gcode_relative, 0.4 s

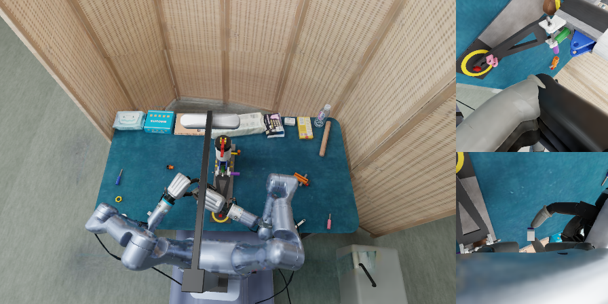R 264 78 258, 53 40 -75, -1 89 46, 30, tips -10 101 119, -23 123 145, -29 85 92, -45 83 82, -60 78 70. L 304 106 212, 20 -77 -60, 69 -33 65, 17, tips -3 95 111, 16 111 141, 19 65 66, 34 65 59, 50 71 53. Camera -83 -48 1322, 46 2 -89, 5 -100 0

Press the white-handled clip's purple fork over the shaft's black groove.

T1 G91 G1 X9.9 Y7.1 Z-14.8 A0.5 B0.3 C-0.5 S29.6
T2 G91 G1 X0.0 Y0.0 Z0.0 A0.0 B0.0 C0.0 S0.0
